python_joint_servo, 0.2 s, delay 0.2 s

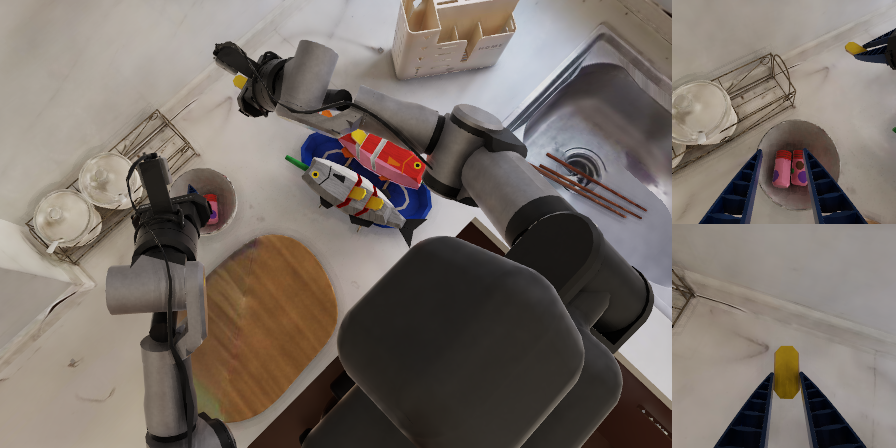R joints -50 -31 25 -69 153 -61 100, 610 -192 251, 61 6 -79, 28 -95 15, 25. L joints -40 26 -23 -105 -149 -75 -103, 514 54 324, 61 -35 -71, -50 -87 0, 39. Camera 141 30 1240, 15 -15 -98, -70 -71 0
right.servo_j([-0.877, -0.532, 0.440, -1.213, 2.677, -1.072, 1.741])
right.gripper.move(0.025)
left.servo_j([-0.691, 0.456, -0.394, -1.838, -2.605, -1.304, -1.797])
left.gripper.move(0.039)

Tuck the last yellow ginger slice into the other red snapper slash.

right.servo_j([-0.881, -0.663, 0.495, -1.334, 2.578, -1.080, 1.439])
right.gripper.move(0.019)
left.gripper.move(0.040)
